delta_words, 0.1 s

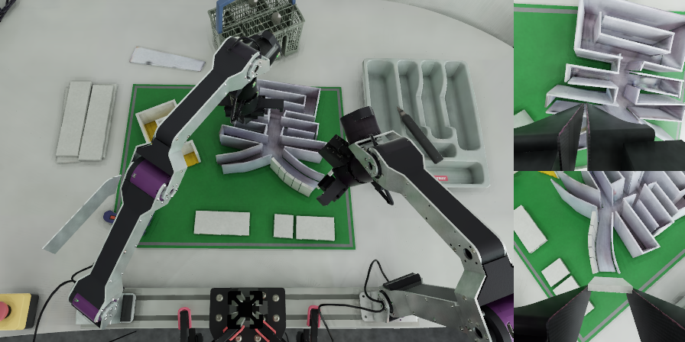R 173 742 264, -20 96 19, 68 0 73, 44. L -19 755 415, 4 100 5, 100 -4 -7, 0. Camera 861, 1 94 35, 100 -1 0

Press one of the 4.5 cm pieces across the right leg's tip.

R right 1 down 3 near 1 tipaway 0 close 44 L down 2 near 1 tipaway 0
